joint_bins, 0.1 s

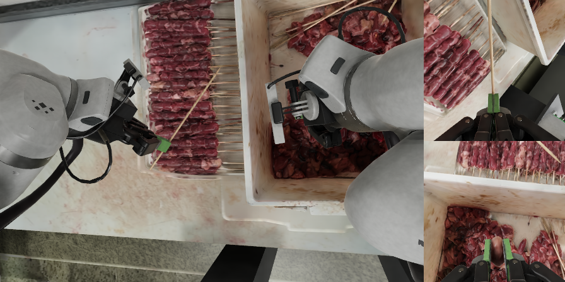R joints -39 42 59 -133 -22 158 -67, 468 33 212, -7 45 -89, 98 18 2, 20. L joints -9 23 25 -127 -31 114 76, 409 301 209, -37 -44 -82, -47 -67 57, 3. Camera 462 9 859, -7 28 -96, -3 -96 -28

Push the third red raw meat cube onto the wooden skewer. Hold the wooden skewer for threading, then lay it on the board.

128 126 128 127 128 128 128 0 128 131 125 132 133 123 136 1
